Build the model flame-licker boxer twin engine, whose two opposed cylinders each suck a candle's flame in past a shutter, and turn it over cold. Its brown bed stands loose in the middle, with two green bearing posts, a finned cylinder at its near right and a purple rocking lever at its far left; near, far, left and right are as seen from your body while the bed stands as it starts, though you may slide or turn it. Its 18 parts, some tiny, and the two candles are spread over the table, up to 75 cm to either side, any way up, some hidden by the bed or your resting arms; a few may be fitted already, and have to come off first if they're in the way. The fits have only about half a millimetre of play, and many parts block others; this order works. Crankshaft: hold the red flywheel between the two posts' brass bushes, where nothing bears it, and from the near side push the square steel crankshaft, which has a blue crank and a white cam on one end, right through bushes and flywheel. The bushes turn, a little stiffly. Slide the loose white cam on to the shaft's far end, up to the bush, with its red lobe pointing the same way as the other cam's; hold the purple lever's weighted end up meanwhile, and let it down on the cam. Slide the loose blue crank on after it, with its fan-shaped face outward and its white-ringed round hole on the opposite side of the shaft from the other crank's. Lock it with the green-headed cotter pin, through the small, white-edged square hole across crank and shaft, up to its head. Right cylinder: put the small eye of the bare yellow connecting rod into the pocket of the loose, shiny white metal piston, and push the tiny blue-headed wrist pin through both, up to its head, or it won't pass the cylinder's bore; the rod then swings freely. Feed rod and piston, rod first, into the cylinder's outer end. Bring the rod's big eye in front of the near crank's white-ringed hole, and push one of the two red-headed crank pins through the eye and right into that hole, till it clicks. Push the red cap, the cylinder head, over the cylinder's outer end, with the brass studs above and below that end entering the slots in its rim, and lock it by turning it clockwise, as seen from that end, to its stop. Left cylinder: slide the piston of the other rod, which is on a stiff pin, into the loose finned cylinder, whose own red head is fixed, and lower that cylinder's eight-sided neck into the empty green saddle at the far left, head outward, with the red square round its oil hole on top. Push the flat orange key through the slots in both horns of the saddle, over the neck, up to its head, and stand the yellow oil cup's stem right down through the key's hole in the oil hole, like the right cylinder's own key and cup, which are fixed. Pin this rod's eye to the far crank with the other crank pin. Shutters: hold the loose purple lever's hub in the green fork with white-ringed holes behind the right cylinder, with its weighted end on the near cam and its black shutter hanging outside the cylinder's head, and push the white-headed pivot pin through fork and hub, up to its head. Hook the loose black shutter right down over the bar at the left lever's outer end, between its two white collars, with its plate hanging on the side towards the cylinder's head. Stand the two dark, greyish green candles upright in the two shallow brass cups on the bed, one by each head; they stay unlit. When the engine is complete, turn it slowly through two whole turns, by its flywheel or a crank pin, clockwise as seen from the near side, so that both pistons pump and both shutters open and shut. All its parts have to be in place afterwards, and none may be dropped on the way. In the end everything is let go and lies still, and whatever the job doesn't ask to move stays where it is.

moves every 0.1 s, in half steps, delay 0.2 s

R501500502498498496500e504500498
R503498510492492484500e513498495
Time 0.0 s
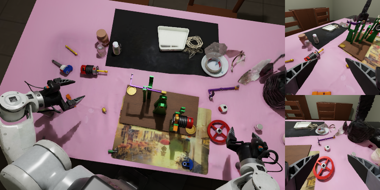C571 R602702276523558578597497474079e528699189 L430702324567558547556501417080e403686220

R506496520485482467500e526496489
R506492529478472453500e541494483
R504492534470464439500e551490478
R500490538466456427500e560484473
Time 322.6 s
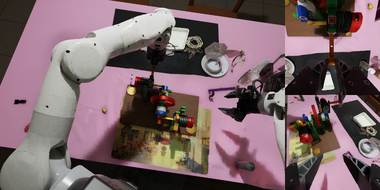C571 R583692304453584527549500587056e588626213 L515701358497600502402496518016e459608308

L499498498
hold
L497498490
L494500485
L496500488
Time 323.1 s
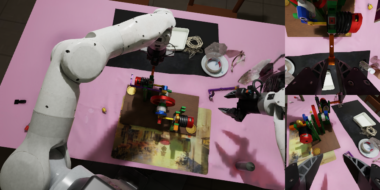C571 R583692304453584527549500587056e588626213 L514700357496600502402496518016e459607308

L498500488
L497500486
L497500486
L497500486
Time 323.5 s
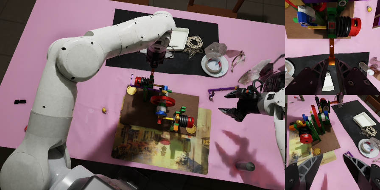C571 R583692304453584527549500587056e588626213 L514700354496600502402496518016e458605308

L497500486
L498500488
L498500488
L499500489
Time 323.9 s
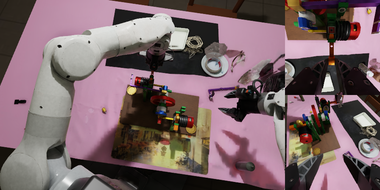C571 R583692304453584527549500587056e588626213 L513700352496600502402496518016e456604308

L499500489
L500500491
L498500492
L498500492
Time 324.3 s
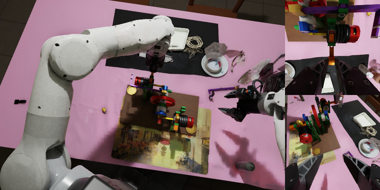C571 R583692304453584527549500587056e588626213 L513700350496600502402495518016e455602308

L498500492
L499500494
L499500494
L499500494
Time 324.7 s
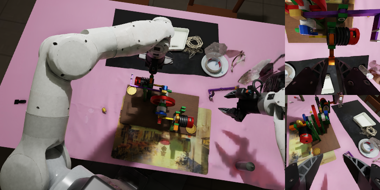C571 R583692304453584527549500587056e588626213 L513700348496600502402496519016e455602308

L499500494
L499500494
L499500494
L500500496
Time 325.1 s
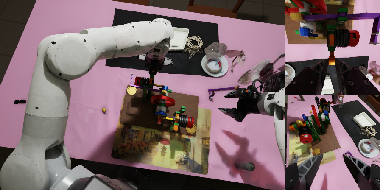C571 R583692304453584527549500587056e588626213 L512700347496600502402496518016e454601307

hold
hold
hold
hold
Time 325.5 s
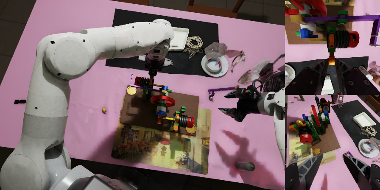C571 R583692304453584527549500587056e588626213 L512700346496600502402496518016e454601307

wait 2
L498500496
L499500494
L498500492
L498500492
L498500492
L499500494
